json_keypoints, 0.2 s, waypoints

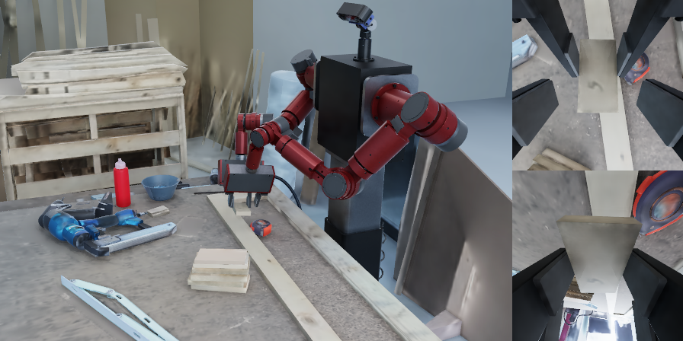R 429 -10 127, 15 36 -92, -98 14 -10, 47. L 433 31 153, 4 -43 -90, -98 14 -11, 78. Camera 990 1675 893, -32 -88 -34, -94 34 0
{"right": {"points": [411.8, -53.2, 237.5, 462.3, -14.8, 130.3, 396.3, -5.4, 123.5]}, "left": {"points": [428.2, 82.5, 261.3, 384.5, 37.6, 147.9, 480.9, 23.7, 158.5]}}

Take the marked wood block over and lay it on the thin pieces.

{"right": {"points": [411.7, -55.5, 244.0, 458.6, -15.8, 136.7, 399.8, -7.4, 130.7]}, "left": {"points": [428.3, 82.4, 261.4, 384.7, 37.5, 147.9, 481.1, 23.6, 158.6]}}
